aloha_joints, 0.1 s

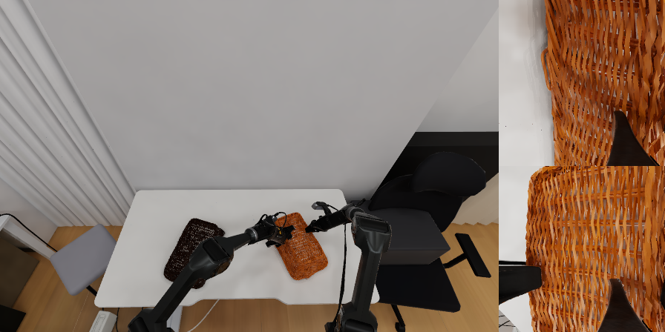R joints -16 133 -80 47 56 -68, 410 -290 102, 9 58 -81, 30 -79 -53, 32. L joints -49 146 -111 -14 27 -62, 368 -172 99, 22 -49 -85, 31 -79 53, 33. Camera -116 17 1105, 68 -2 -73, -2 -100 1
[-0.847, 2.555, -1.944, -0.243, 0.463, -1.091, 0.33, -0.279, 2.321, -1.398, 0.826, 0.972, -1.189, 0.32]

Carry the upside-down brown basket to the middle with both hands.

[-0.866, 2.528, -1.951, -0.243, 0.415, -1.102, 0.33, -0.240, 2.315, -1.368, 0.827, 1.027, -1.172, 0.32]
